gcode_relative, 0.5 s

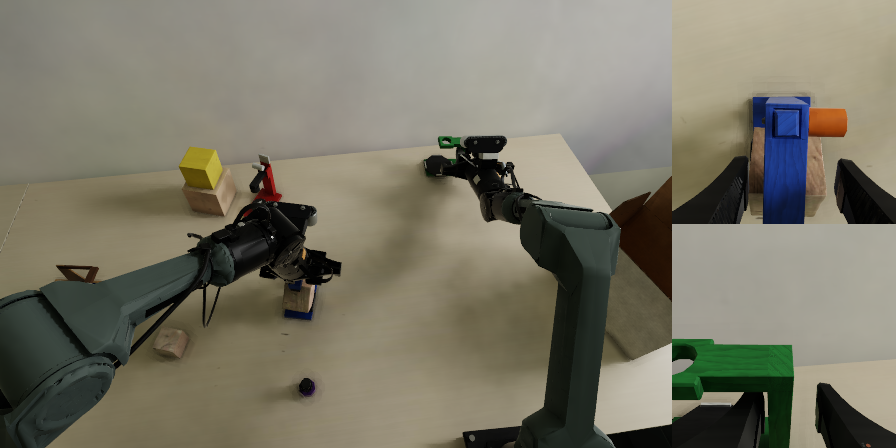R 641 -409 62, 95 -6 -30, -7 -100 1, 33. L 331 2 106, 26 -8 -96, -25 -97 2, 49. Camera 4 -34 723, 57 -5 -82, -9 -100 0

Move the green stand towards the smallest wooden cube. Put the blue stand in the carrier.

T1 G91 G1 X2.3 Y-0.2 Z-1.0 A0.0 B0.0 C0.0 S29.6
T2 G91 G1 X0.7 Y-0.2 Z-2.1 A0.0 B0.0 C0.0 S43.7
